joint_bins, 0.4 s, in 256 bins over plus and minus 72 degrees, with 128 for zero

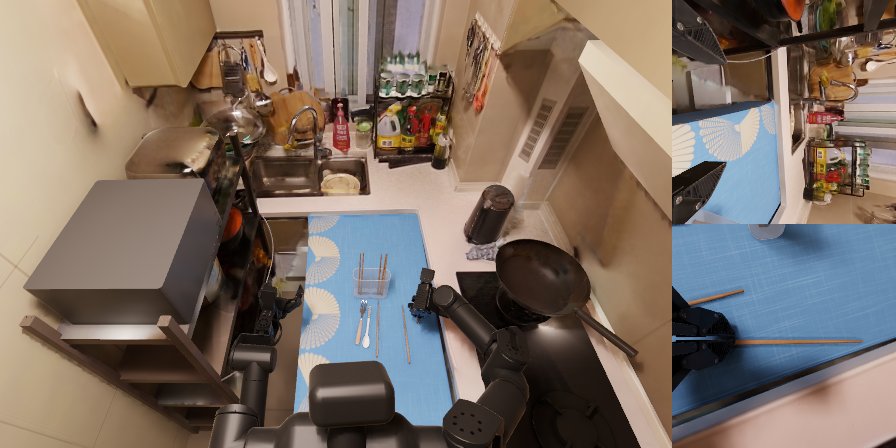R joints -58 -43 69 -70 -124 39 -57, 543 -284 16, 25 -7 -97, -29 -96 0, 5. L joints -1 9 0 -119 8 43 -6, 584 220 190, 95 -15 -28, -15 -99 1, 108. Camera -106 -5 1306, 66 3 -75, 2 -100 -3

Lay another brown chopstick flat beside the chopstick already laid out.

129 120 125 114 121 128 120 0 128 128 128 128 128 128 128 255
